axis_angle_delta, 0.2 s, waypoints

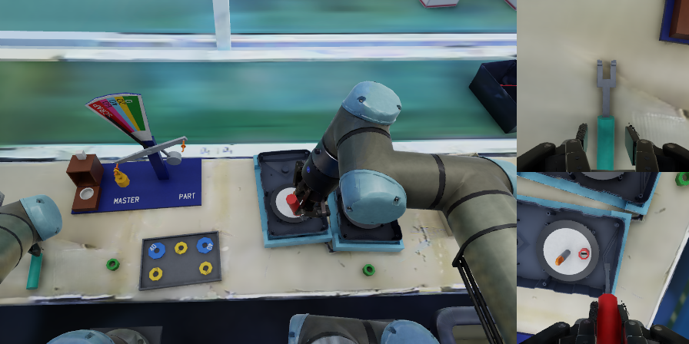R 295 -120 187, -5 20 -98, -97 -23 1, 22. L 242 525 53, 0 0 -100, 19 -98 0, 43. Camera 4 1 799, 53 -5 -85, -3 -100 4

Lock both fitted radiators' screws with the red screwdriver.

right position: 4.1 -2.3 -0.3; rotation: 0.97 0.23 0.03 15.8; gripper: 0.0
left position: 0.0 0.0 0.0; rotation: 0.29 0.84 0.46 0.1; gripper: 4.2
